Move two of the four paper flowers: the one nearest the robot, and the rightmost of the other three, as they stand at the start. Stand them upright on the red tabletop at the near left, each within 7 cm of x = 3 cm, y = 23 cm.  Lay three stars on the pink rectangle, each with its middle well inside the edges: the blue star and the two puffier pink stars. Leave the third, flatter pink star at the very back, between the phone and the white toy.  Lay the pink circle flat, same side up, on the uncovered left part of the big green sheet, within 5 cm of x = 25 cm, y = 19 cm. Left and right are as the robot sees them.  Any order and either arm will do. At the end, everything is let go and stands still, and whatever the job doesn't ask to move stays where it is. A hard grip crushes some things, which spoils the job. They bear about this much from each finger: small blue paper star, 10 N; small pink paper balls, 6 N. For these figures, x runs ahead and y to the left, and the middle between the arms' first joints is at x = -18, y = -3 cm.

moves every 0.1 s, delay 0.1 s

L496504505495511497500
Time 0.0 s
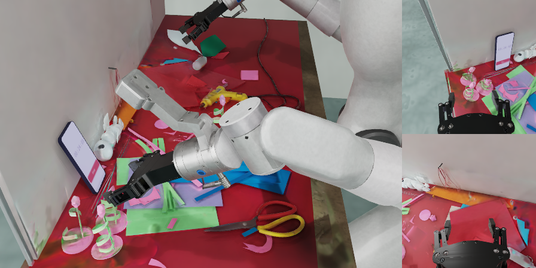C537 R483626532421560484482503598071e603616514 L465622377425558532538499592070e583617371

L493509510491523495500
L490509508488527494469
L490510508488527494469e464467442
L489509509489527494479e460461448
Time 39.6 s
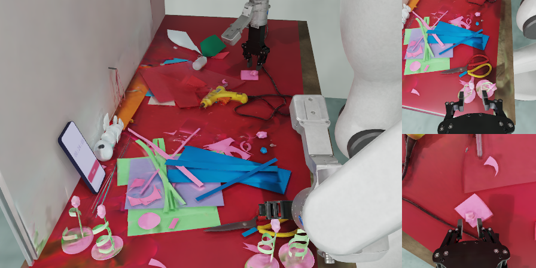C537 R538659553501600499423501564027e602548569 L531626367495571570600500508034e584518320

R497476453497490502500
R496492441496487503500
R496500432495485502511
R497500431495485502511
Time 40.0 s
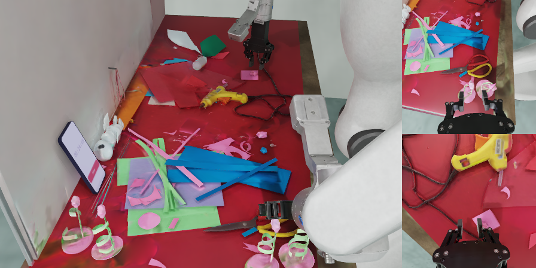C537 R538652535499600496415501553029e601548569 L531626367495571570600500508034e584518320

R497500429494485502508
R497501429494484502500
R497501429494484502500
R497500428494485502500e469544486
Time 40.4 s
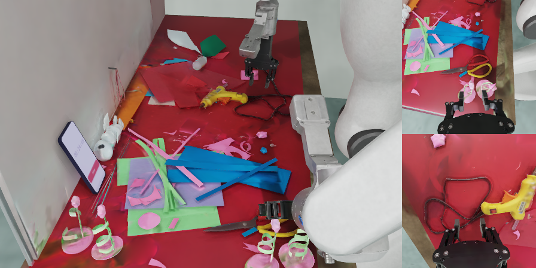C537 R537653508498599489406502533038e592560568 L531626367495571570600500508034e584518320

R497502430494485502500e467545481
R500506429493486501500
R501508445495489501500
R498507458497491502500
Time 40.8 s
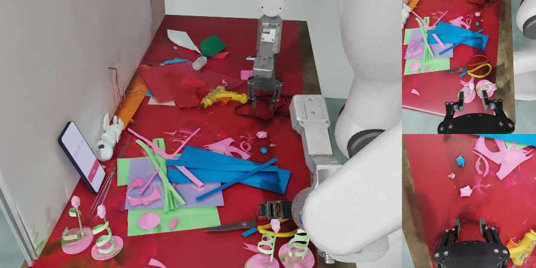C537 R537654481498598481401501514038e580575561 L531626367495571570600500508034e584518320

R498505479499495501500
R498501492
R498500500
hold
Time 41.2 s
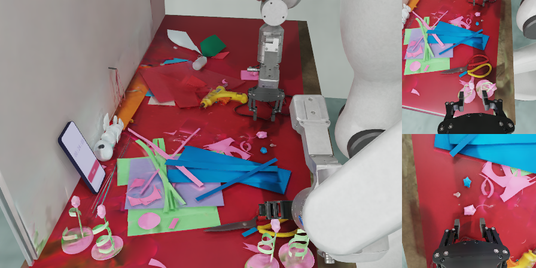C537 R537656473498598479400500508038e574580557 L531626367495571570600500508034e584518320

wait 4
R499508499
R499517498500501500500
R500522496
R501523495500501499500
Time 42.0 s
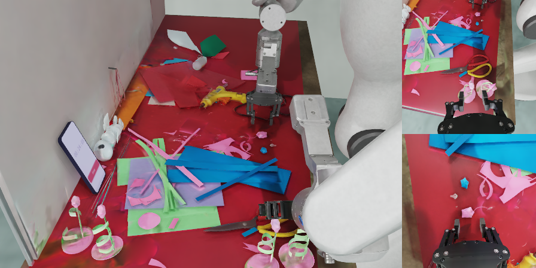C537 R536660473498598480400500509038e574582556 L531626367495571570600500508034e584518320

R501518496
R502513497
R501509498
R501508498
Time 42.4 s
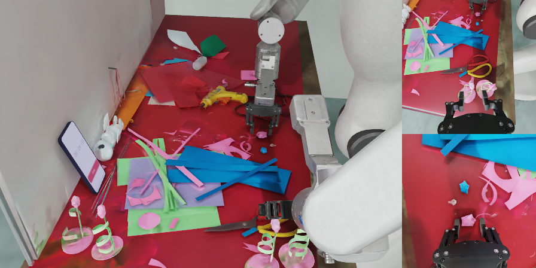C537 R536666472498598480400500510038e574585554 L531626367495571570600500508034e584518320

R500504498
R501502499
hold
hold
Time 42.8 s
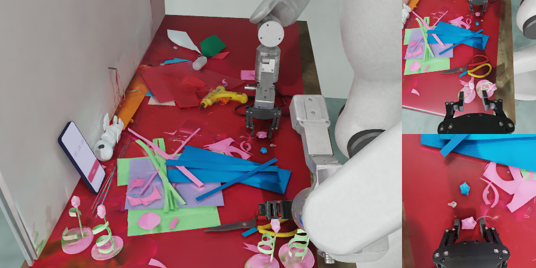C537 R536668472498598480400500509038e574586553 L531626367495571570600500508034e584518320

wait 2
R500500500500500500487
R500500500500500500487
R500500500500500500491
hold
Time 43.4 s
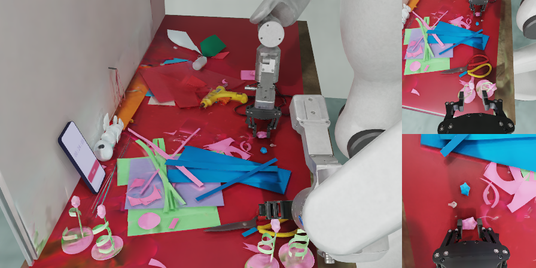C537 R536668471498598480400500509028e574586553 L531626367495571570600500508034e584518320

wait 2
R500488502
R501477505
R499470507
R498469508
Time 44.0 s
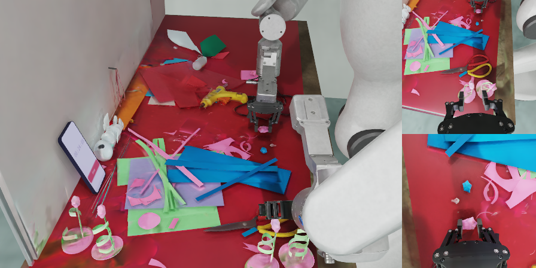C537 R537663472499598480400501509028e574584555 L531626367495571570600500508034e584518320

R497481505
R497493502
hold
hold
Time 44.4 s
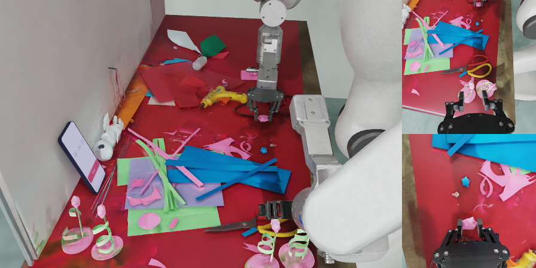C537 R536657474498598480400500509028e575580557 L531626367495571570600500508034e584518320

hold
R499495513500504500500
R499491526500507500500
R498492545500510501500
R499494557500512500500
R500499568501515499500
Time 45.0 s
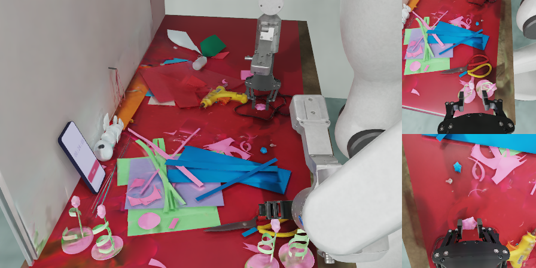C537 R535653485496598478402500519028e584573562 L531626367495571570600500508034e584518320

R499501570502515500500
R499503572502515500500
R500502571502515499500
R500502573502515499500
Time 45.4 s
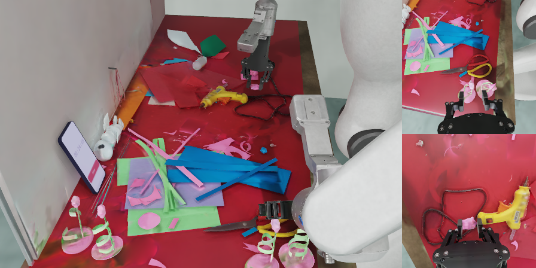C537 R534653511492597479408501539028e598556569 L531626367495571570600500508034e584518320

R499501572502515500500
R499504570502515500500
R499507566502514499500
R500510553502512499500
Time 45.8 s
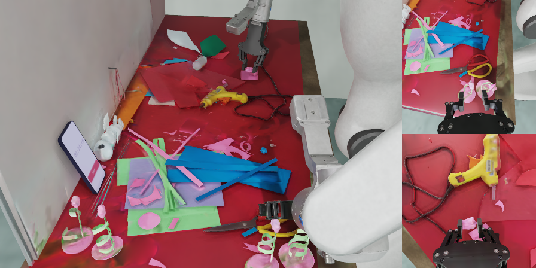C537 R532654538488598482418500557028e604544569 L531626367495571570600500508034e584518320

R500511539501509500500
R501507519500504500500
R502503507
hold
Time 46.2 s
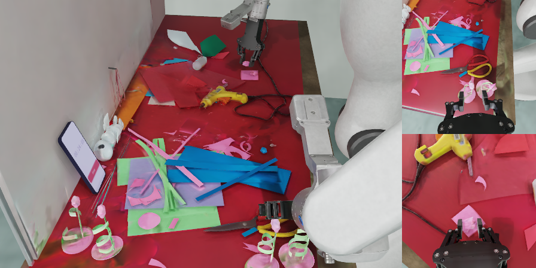C537 R532657551486598484424500565028e604543569 L531626367495571570600500508034e584518320

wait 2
R502509500500498499500
R502517500500495500500
R502519498499496500500
R502516499499497499500
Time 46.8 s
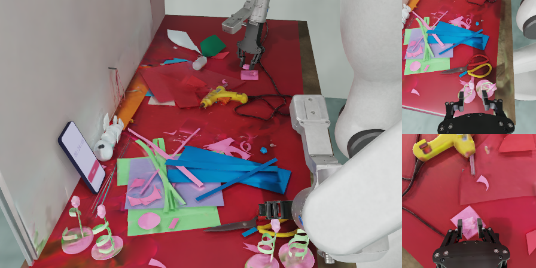C537 R532661551487598484421499562028e603545569 L531626367495571570600500508034e584518320

R501512499
R500510498
R500510499
R500510500
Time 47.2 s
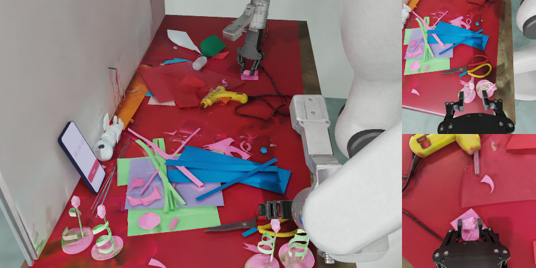C537 R533665551488598483420501560028e602548569 L531626367495571570600500508034e584518320

R500506499500500500507
R500502499500500500507
R499501500500500501505
hold
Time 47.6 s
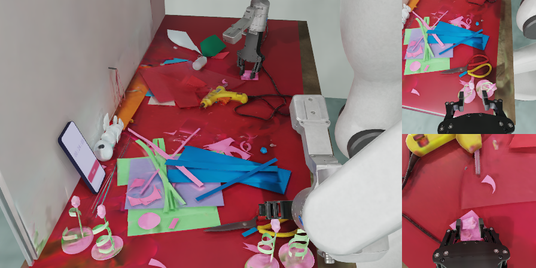C537 R533667551488598483420500560033e602550569 L531626367495571570600500508034e584518320

hold
hold
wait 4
R500494500
R499489501
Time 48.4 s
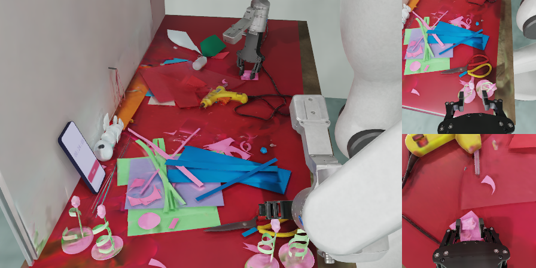C537 R533667551487598483420500560033e602549569 L531626367495571570600500508034e584518320

R499480501
R498473501
R499466487501497500500
R499463473501494500500
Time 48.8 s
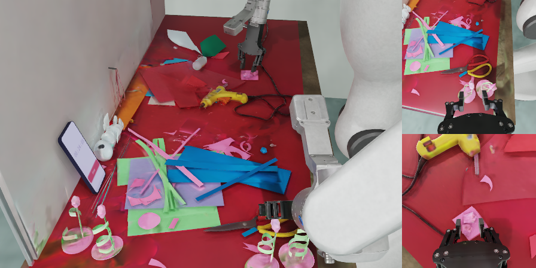C537 R533659550488598483420501560033e604545569 L531626367495571570600500508034e584518320

R499476452500489501500
R499492441500487501500
R499499430498486501493
R498499428498486501493
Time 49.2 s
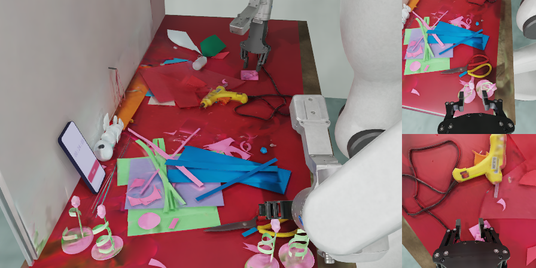C537 R534652532491598483412500548033e603545569 L531626367495571570600500508034e584518320

R499499428498485501495
R498499427498485501500
R499499427498486500500
R499498426497486500500e467555483
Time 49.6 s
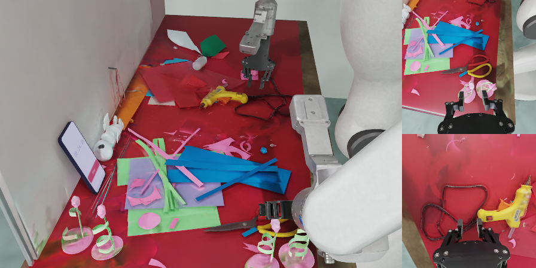C537 R535653506494598482405500530027e595561567 L531626367495571570600500508034e584518320

R498498426497485501500e462552477
R500499425497486501500
R500501428497486501500
R498503432498486501500
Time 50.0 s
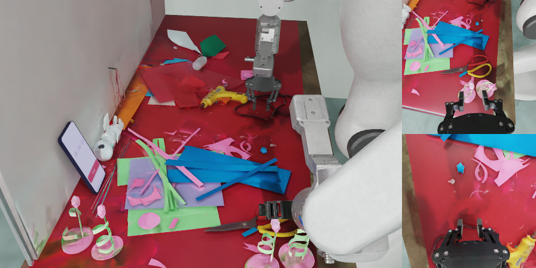C537 R536654478498598479401500511027e580580558 L531626367495571570600500508034e584518320

R498506446499488500500
R498506457499491501500
R498503478500496501500
R499500492
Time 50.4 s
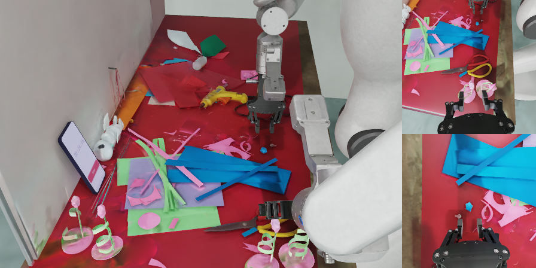C537 R536656459501597478400500497027e566588547 L531626367495571570600500508034e584518320

R498499500
hold
hold
R499508498
R499517496
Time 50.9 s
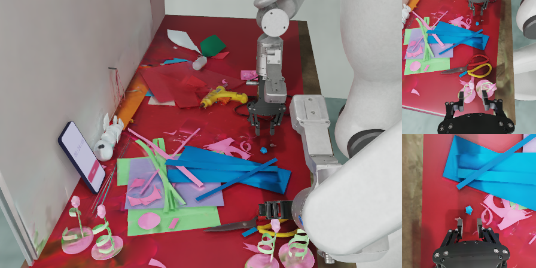C537 R535657458501598478400500496027e565589546 L531626367495571570600500508034e584518320

R501522494
R502522494
R502518495
R502513496
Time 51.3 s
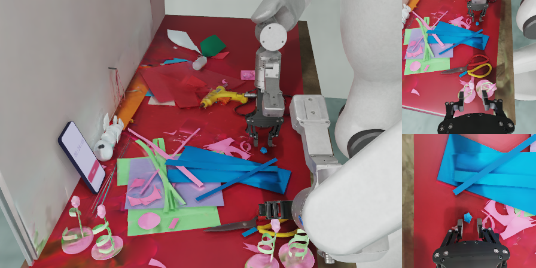C537 R535664456500598478400500496027e566592543 L531626367495571570600500508034e584518320

R501509497
R501508497
R501505498
R501502499
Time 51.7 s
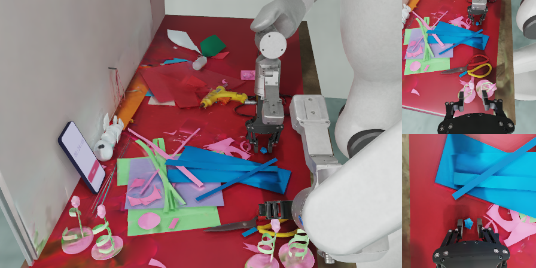C537 R535668455501598478400500496027e567594542 L531626367495571570600500508034e584518320

hold
hold
R500500500500500500486
R500500500500500500486
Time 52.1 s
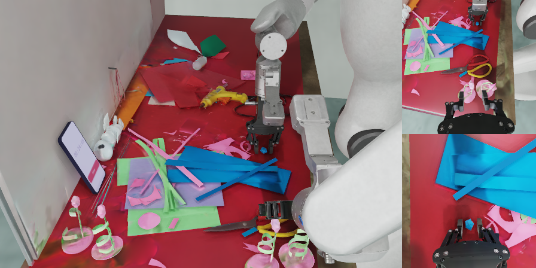C537 R535668455501598478400500496025e567594542 L531626367495571570600500508034e584518320

R500500500500500500490
hold
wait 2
R500488502
R500476505
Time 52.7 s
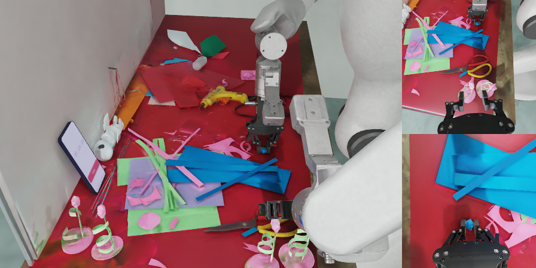C537 R536668455501598478400500496015e566594542 L531626367495571570600500508034e584518320

R498470507
R496470508
R497481505
R497492503
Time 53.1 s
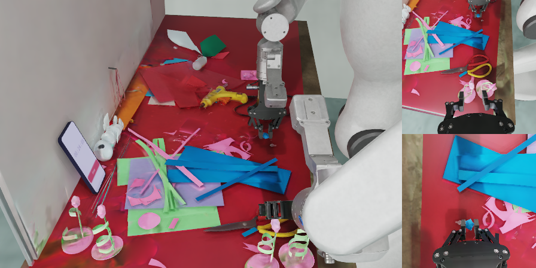C537 R536658457501598478400500496015e565590545 L531626367495571570600500508034e584518320

R500499501
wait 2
R500495513500498500500
R500491525500497500500
R497491545500496500500
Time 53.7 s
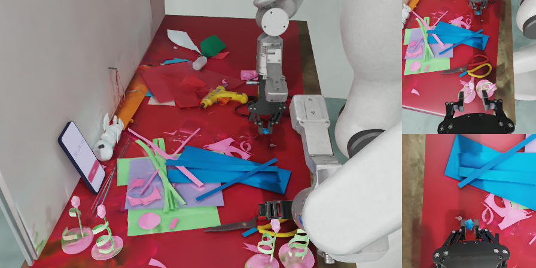C537 R536656460502597478400500494015e566586548 L531626367495571570600500508034e584518320

R497492556500494500500
R496496567501494500500
R497499568502494500500
R498501570502494500500
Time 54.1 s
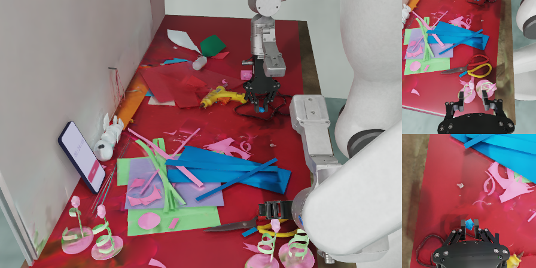C537 R535653481504597476401500483015e577574561 L531626367495571570600500508034e584518320

R499501570501494500500
R499501571502495500500
R498501570502495500500
R499500568501494500500
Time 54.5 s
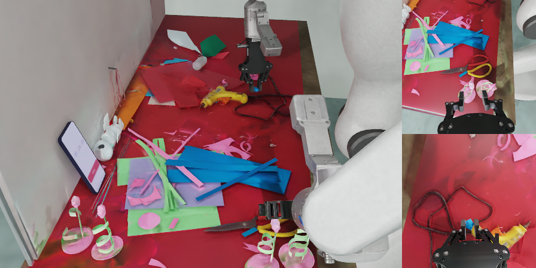C537 R534653507506597477404500473015e590561568 L531626367495571570600500508034e584518320

R499500569501494500500
R499500569502494500500
R499500568501494500500
R498503565501494500500
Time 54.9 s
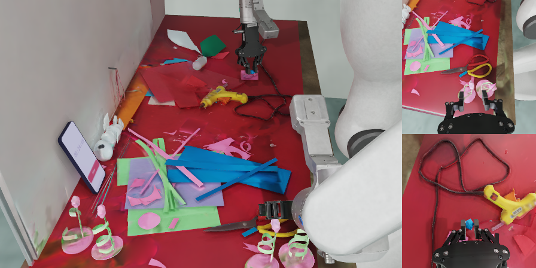C537 R534653533509597478407500462015e596553569 L531626367495571570600500508034e584518320

R498507564501495500500
R498509549501496500500
R498510537501497500500
R498507517
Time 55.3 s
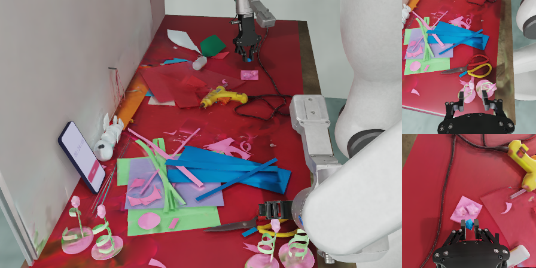C537 R533656556510597480411500455015e597553569 L531626367495571570600500508034e584518320

R499503505
hold
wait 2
R500509499
R500518499
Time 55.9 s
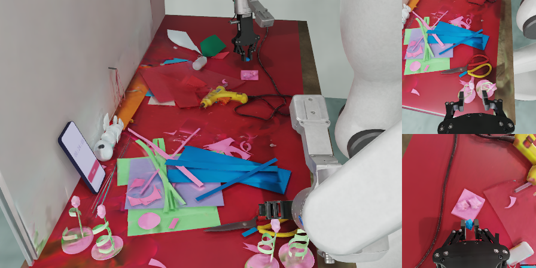C537 R532657559510598480411500454015e596554569 L531626367495571570600500508034e584518320

R501519498
R501516498
R501512499
R502510500
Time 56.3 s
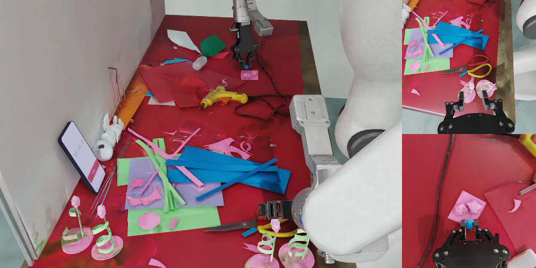C537 R532664558510598480411500454015e594557569 L531626367495571570600500508034e584518320

R501509500
R501509500
R501506499
R501503500
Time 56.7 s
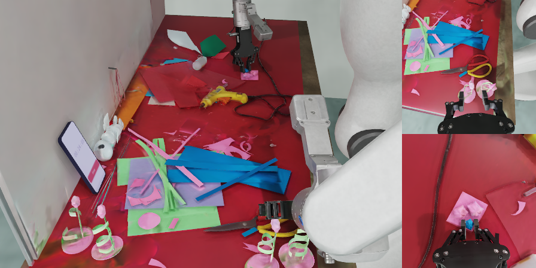C537 R532667558510598480411500454015e593559568 L531626367495571570600500508034e584518320

R501501500
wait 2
R501500500500500500507
R501500500500500500507
R501500500500500500505
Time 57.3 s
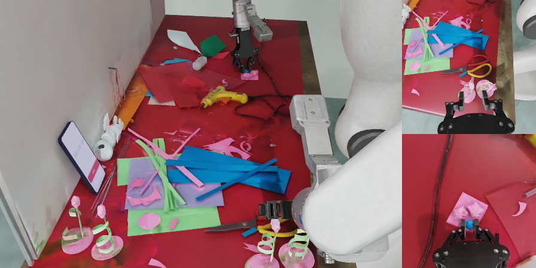C537 R532667558510597480411500454018e592559568 L531626367495571570600500508034e584518320

hold
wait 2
R499495501
R499490501
R499481501
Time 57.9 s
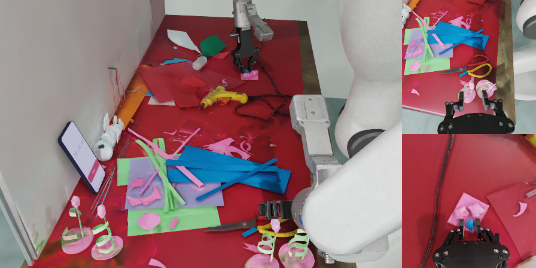C537 R533667558511597480411500454021e593558568 L531626367495571570600500508034e584518320

R498475501
R495463506
R493454511
R491456513
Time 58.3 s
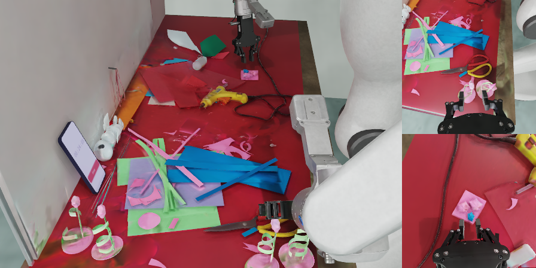C537 R533655559512597480411501454021e596554569 L531626367495571570600500508034e584518320

R491463512
R494480507
R495492503
R499498500
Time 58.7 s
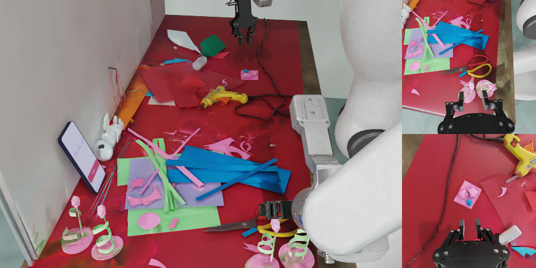C537 R531644562510597480411500454021e598550569 L531626367495571570600500508034e584518320

R499499500
hold
hold
hold
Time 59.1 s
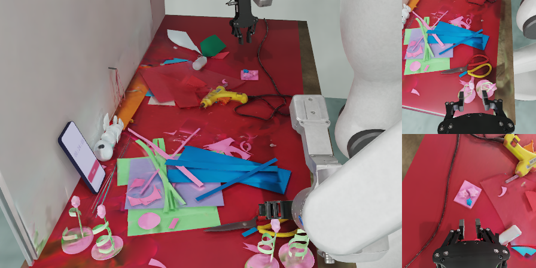C537 R531644562510597480411500454021e598550569 L531626367495571570600500508034e584518320

hold
hold
hold
hold
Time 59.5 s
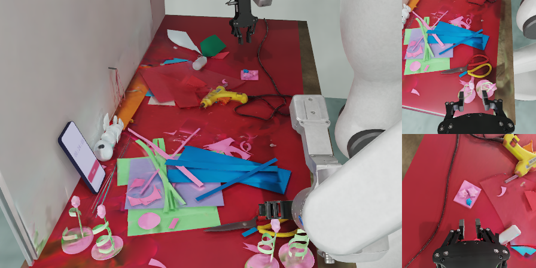C537 R530644562510597480411500454021e598550569 L531626367495571570600500508034e584518320

hold
hold
hold
hold
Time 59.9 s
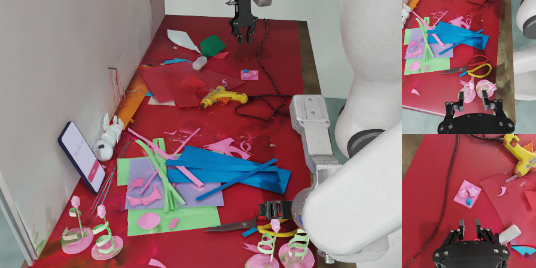C537 R530644562510597480411500454021e598550569 L531626367495571570600500508034e584518320

done
